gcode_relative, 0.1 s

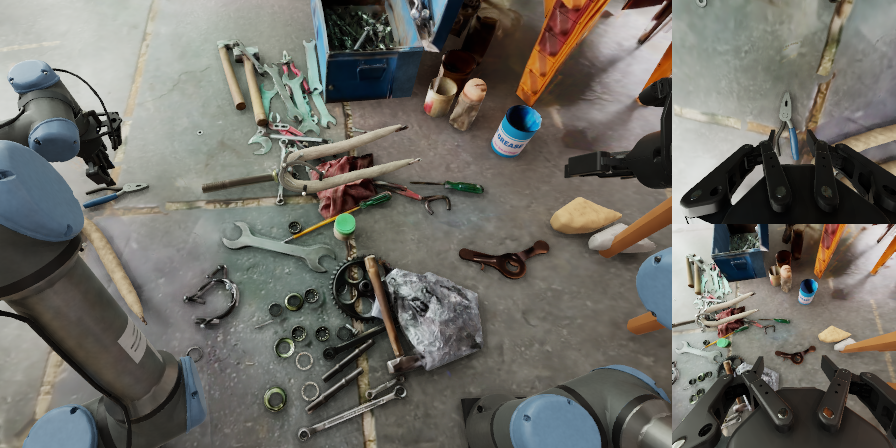R 370 -447 389, 48 0 -88, -1 -100 -1, 87. L 604 528 49, -1 0 -100, -96 -29 1, 50. Camera 12 -6 880, 47 -4 -88, -2 -100 4

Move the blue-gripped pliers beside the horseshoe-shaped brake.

T2 G91 G1 X1.0 Y-0.2 Z-5.0 A0.0 B0.0 C0.0 S49.9
